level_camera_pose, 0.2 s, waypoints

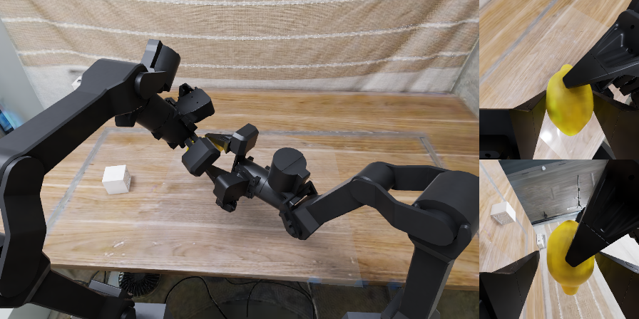R -71 421 439, -83 -12 55, 23 -96 14, 72. L -81 412 438, 43 84 32, 56 3 -83, 50. Camera 614, -1 71 70, 100 1 0
R482605360417488555523404514072 L480603359543584532556503417050

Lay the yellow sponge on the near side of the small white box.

R486606357417488555523404514086 L480603360543584533556503417038
